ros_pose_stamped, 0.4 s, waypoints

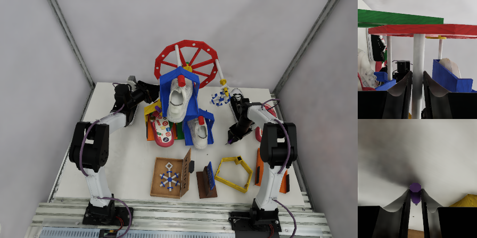R 378 -251 19, -1 0 -100, -82 -57 1, 14. L 510 117 249, 71 -71 1, 4 5 100, 14. Camera -127 33 931, 57 0 -82, 3 -100 3
right_pose: {position: {x: 0.3779, y: -0.2513, z: 0.0191}, orientation: {x: 0.886, y: -0.464, z: -0.002, w: 0.003}}
right_gripper: {position: 0.0144}
left_pose: {position: {x: 0.5101, y: 0.1168, z: 0.2493}, orientation: {x: 0.641, y: 0.288, z: 0.251, w: 0.665}}
left_gripper: {position: 0.0144}

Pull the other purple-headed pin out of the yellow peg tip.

right_pose: {position: {x: 0.3765, y: -0.2510, z: 0.0211}, orientation: {x: 0.886, y: -0.463, z: -0.008, w: 0.006}}
right_gripper: {position: 0.0000}
left_pose: {position: {x: 0.5104, y: 0.1148, z: 0.2502}, orientation: {x: 0.642, y: 0.282, z: 0.256, w: 0.665}}
left_gripper: {position: 0.0000}
